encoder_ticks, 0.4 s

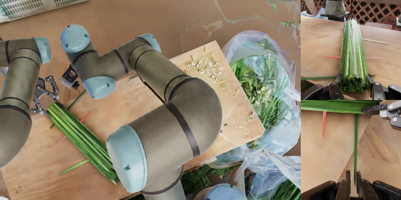R joints 96 -68 110 -132 -91 69, 531 -57 26, 0 0 -100, 88 47 0, 11. L joints 73 -45 80 -76 -124 -24, 490 86 20, -77 -33 -54, -40 92 0, 46. Camera -16 -32 1353, 30 -13 -95, -39 -92 0
3145,1279,3294,547,1017,2832,11,2879,1539,2955,1187,643,1770,46

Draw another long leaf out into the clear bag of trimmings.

3150,1285,3293,543,1017,2836,11,2879,1539,2955,1187,643,1770,42
